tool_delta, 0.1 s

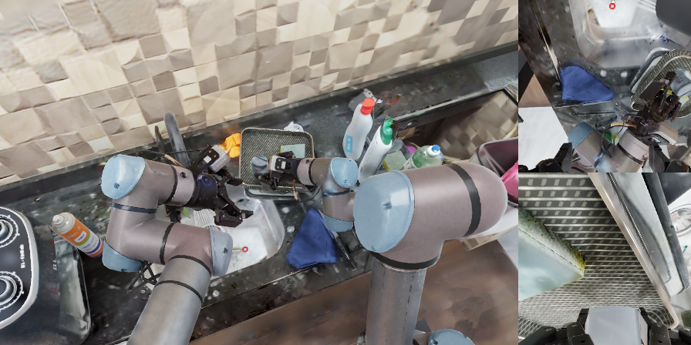R 9 943 560, -70 60 39, -51 -3 -86, 53. L -34 728 354, 67 71 21, -28 -2 96, 80. Camera 1025, 0 86 50, 100 0 0

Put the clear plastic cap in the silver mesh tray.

R504499504500500500521 L500500500500500500501
